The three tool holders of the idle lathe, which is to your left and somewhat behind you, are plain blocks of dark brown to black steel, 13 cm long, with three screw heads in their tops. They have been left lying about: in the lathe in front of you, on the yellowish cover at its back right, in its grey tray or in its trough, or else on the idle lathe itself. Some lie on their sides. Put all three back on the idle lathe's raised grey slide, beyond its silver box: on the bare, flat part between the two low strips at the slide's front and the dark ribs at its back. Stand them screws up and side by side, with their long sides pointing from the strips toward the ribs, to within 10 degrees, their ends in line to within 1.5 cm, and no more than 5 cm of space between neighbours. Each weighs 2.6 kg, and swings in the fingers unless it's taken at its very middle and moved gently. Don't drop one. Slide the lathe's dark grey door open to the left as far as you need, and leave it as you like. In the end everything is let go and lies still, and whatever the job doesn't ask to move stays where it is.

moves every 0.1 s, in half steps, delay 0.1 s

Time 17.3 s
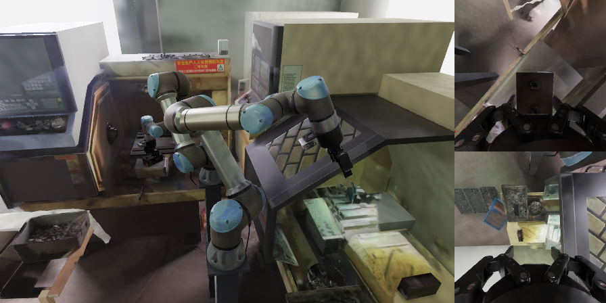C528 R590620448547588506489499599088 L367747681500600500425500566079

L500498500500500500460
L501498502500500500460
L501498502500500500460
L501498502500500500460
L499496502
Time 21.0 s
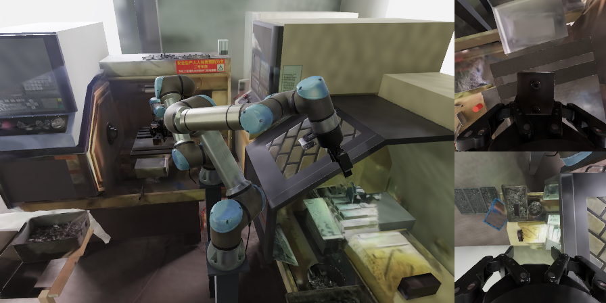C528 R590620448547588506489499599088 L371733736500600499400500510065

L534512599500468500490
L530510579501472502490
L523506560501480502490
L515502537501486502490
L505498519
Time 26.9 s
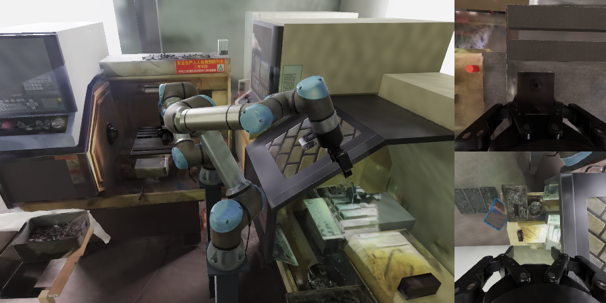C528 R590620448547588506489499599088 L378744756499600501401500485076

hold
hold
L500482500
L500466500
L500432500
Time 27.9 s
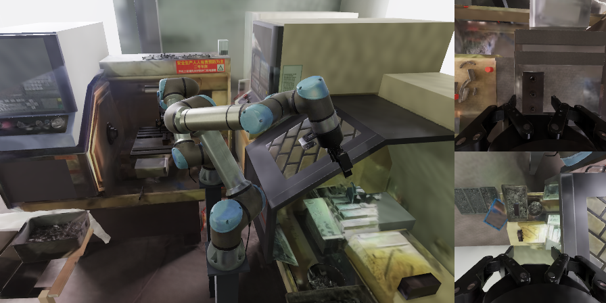C528 R590620448547588506489499599088 L378722756500600500401500485083

L499452502
L500478500
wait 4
R503500497
R516502489501500502500
R537504475502500506500
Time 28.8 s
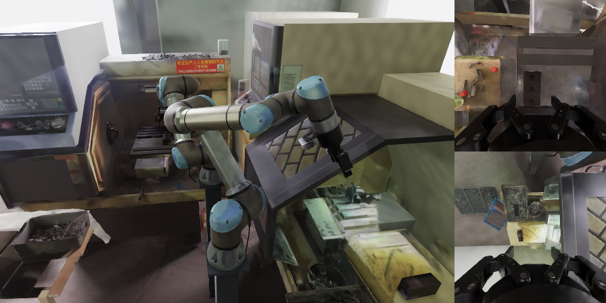C528 R590620448547588506489499599088 L378714756499600501401500485083

R558508463501498510500
R578514453501498512500
R597526446500498515500
R616542441500498516500
R633560440498496517500
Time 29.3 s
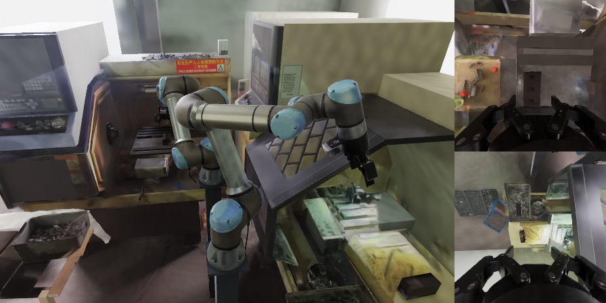C528 R606623438539592507488497599088 L378714756500600501401500485083

R645580441499496519500
R655604446499496519500
R661626453498496521500
R663648465498496521500
R658666477496496522500
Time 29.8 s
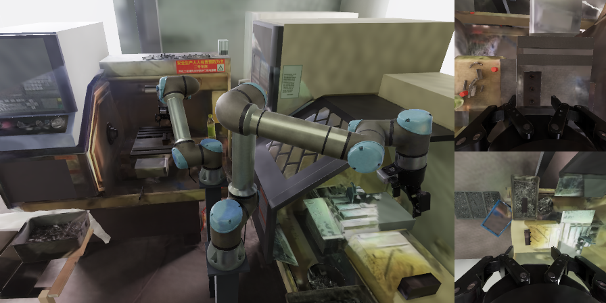C528 R640645426524597507486496599088 L378714756500600501401500485083

R646684488495496520500
R635696500495494518500
R619698511495494518500
R600694518494494516500
R581684523494496516500
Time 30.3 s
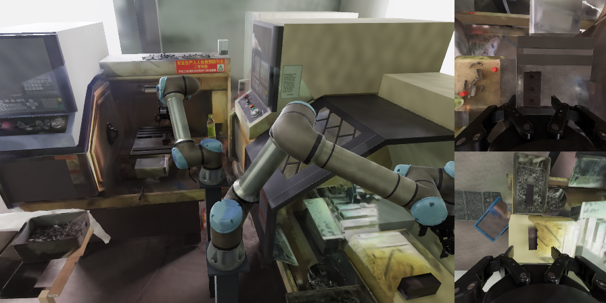C528 R673691425508600504482498598088 L378714756499600501401500485083

R563666524493496512500
R548638524494498510500
R531606521496498507500
R518566514
R508528506
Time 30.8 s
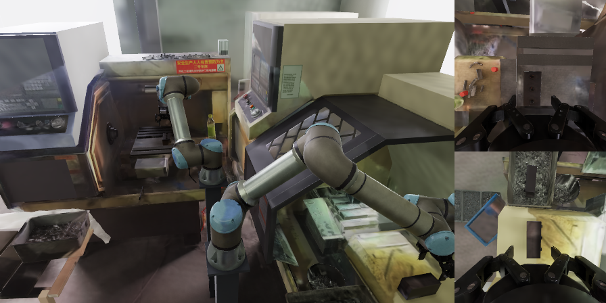C528 R683719429500600500480500598088 L378714756499600501401500485083

R502508501
hold
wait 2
R496512501
R494522502
R492530502
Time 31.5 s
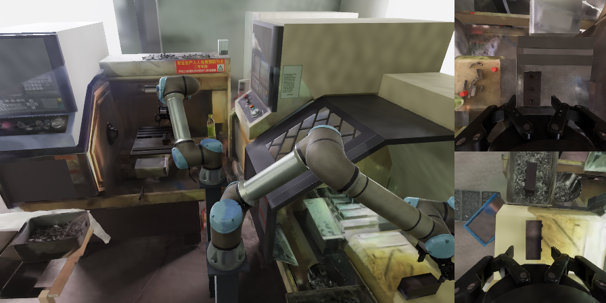C528 R683722430500600500480500598088 L378714756499600501401500485083

R494530502
R494532502
R494532502
R494532502
R496532501
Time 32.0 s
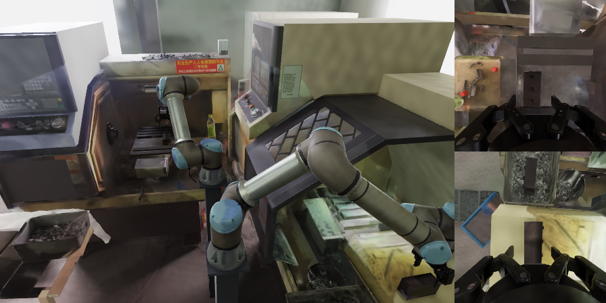C528 R682728430500600500480500598088 L378714756499600501401500485083

R498532501
R498532501
R498532501
R498532501
R500532500
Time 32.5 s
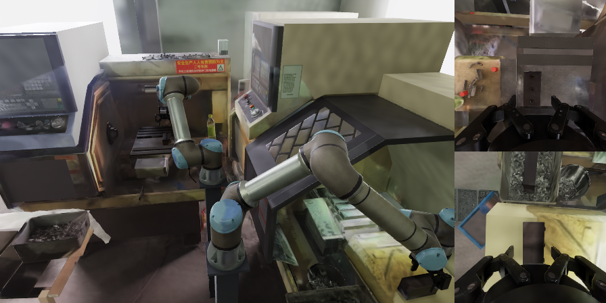C528 R682735430500600500480500598088 L378714756499600501401500485083

R500532500
R498522501
R498520501
R498520501
R500520500
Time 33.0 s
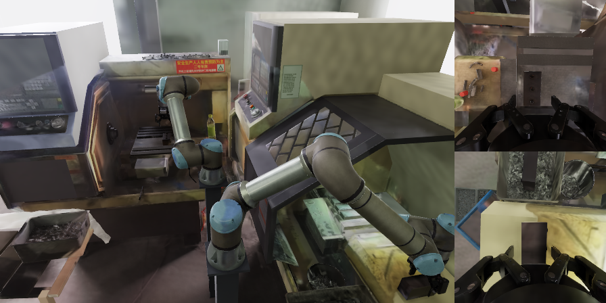C528 R682741430500600500480500598088 L378714756499600501401500485083

R500516500
R500516500
R500512500
R500506500
R500500500500500500460
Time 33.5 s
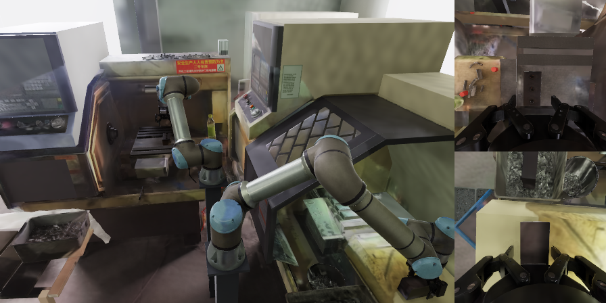C528 R682744430500600500480500598088 L378714756499600501401500485083

R500500500500500500460
R500500500500500500460
R500500500500500500460
R500500500500500500460
R499500498500500500460
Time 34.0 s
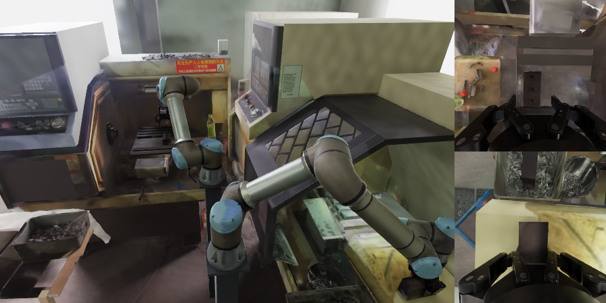C528 R682744430500600500480500598052 L378714756499600501401500485083

R499498498500500500460
R499498498500500500460
R499492498
R499488498
R499476498
R504464499
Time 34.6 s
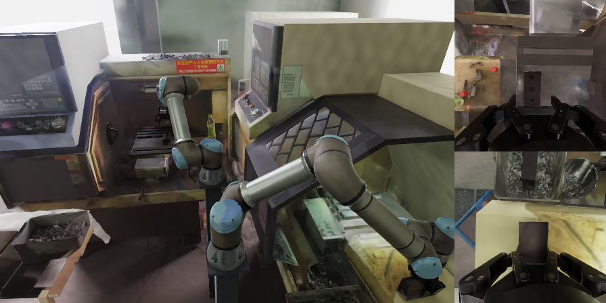C528 R681744430499600500480500598052 L378714756499600501401500485083

R506452500
R508448500
R510460499
R510474499
R510486499
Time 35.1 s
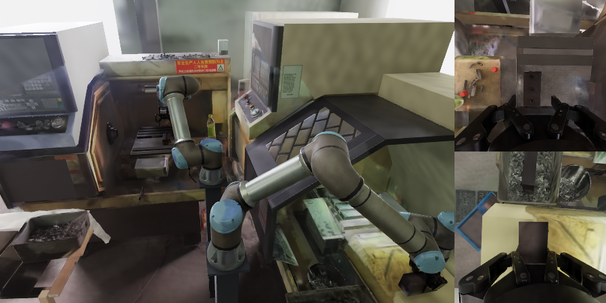C528 R681738430499600500480499598052 L378714756499600501401500485083

R508488500
R508488500
R508488500
R508488500
R508488500
R502480499
R494472500
R482460501
R477452500
R466440499
R460432499499498496490
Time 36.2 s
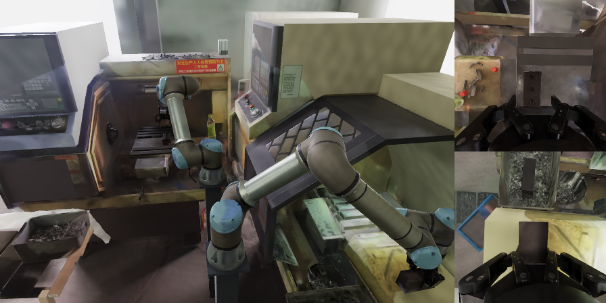C528 R676733431499600500480499598052 L378714756499600501401500485083

R448422500
R444418501
R438412501499498498490
R438412501
R434408500
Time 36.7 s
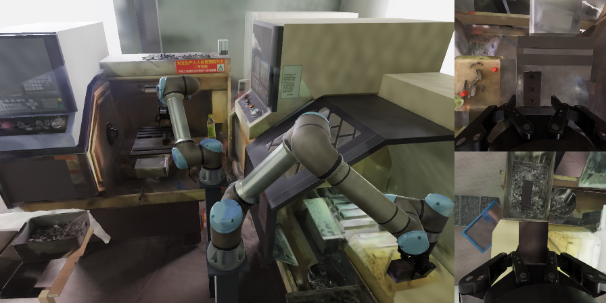C528 R663718431499600500479499598052 L378714756499600501401500485083

R434408500499498498490
R430404501
R430404501499496496490
R423400501
R423400501
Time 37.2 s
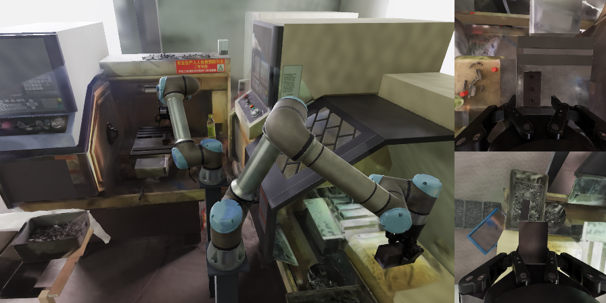C528 R646699431499600500477500597052 L378714756499600501401500485083

R422400503
R422398503499498498490
R420398504
R421398505499496498490
R420400512
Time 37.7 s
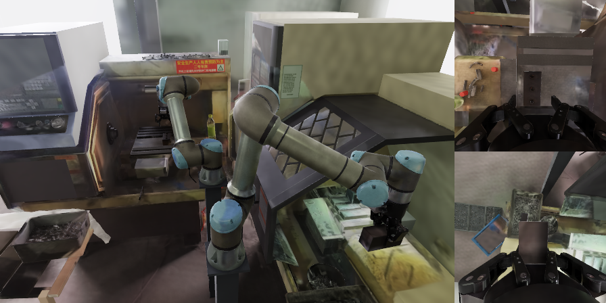C528 R627678432499600500476500597052 L378714756499600501401500485083

R422400518
R422402526499498498490
R423402530
R423404538499496498490
R427404543
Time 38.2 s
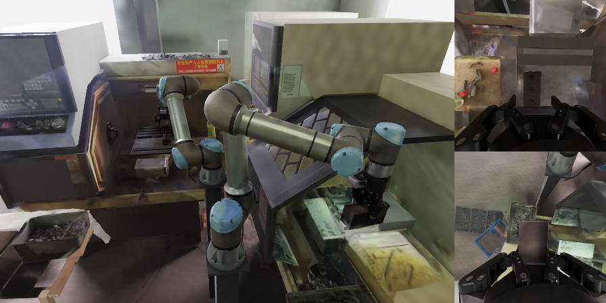C528 R609657437498600500474499596052 L378714756499600501401500485083

R431404550499496496490
R433406558
R435410564499496496490
R436412570
R440416577
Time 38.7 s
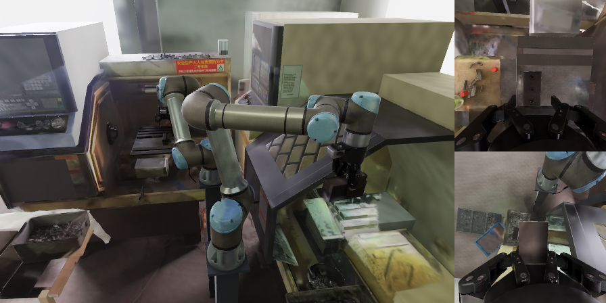C528 R592638449499600500471500596052 L378714756499600501401500485083

R441416581499498498490
R443420586
R445420586499496498490
R445422588
R445422588501496498490
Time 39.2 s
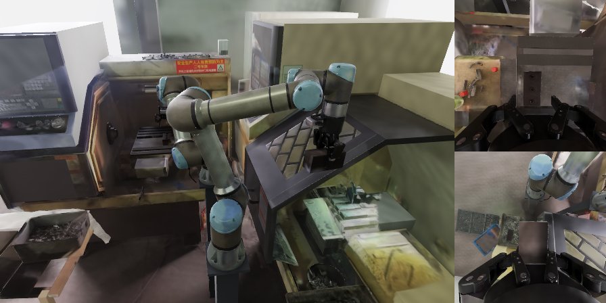C528 R579621467499600500470500595052 L378714756499600501401500485083

R445426586
R448428583501496498490
R454434575
R459442568
R466452557499498498490
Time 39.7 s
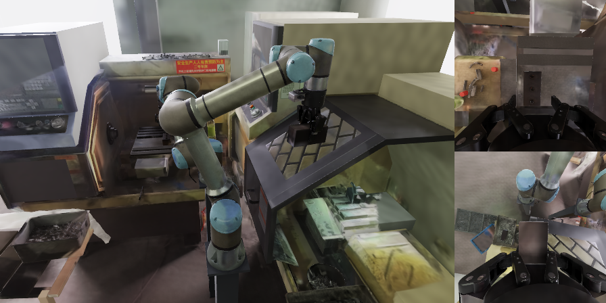C528 R567606485499600500467500595052 L378714756499600501401500485083

R468456550
R477466537
R481470530
R492482515
R496488507
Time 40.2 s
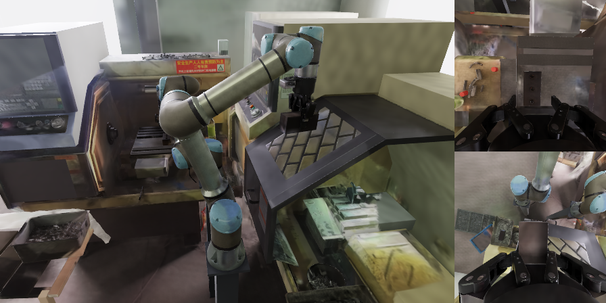C528 R562599495499600500467500594052 L378714756499600501401500485083

R501496502
R499496502
R499496502
R501496502
R501496502
R501496502
R497496505501498498490
R492500517501494498490
R484506531501488498490
R473514551501480498490
R462518565499476498490
